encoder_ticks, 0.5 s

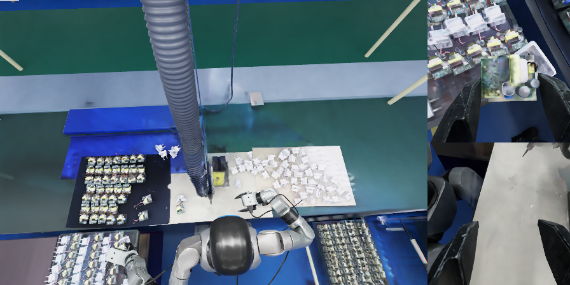R joints -7 -57 16 -33 21 18 69, 151 -72 103, -14 79 -59, 99 17 -1, 51. L joints 58 28 60 -16 -86 40 22, -15 465 62, 27 62 -74, 93 -38 3, 46. Camera 67 52 1064, 39 -3 -92, -6 -100 0
1972,1397,2228,1677,2291,2249,2837,51,2709,2369,2728,1861,1071,2498,2301,46

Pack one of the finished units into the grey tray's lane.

1972,1397,2228,1677,2291,2249,2837,51,2659,2375,2667,2006,1171,2454,2217,1
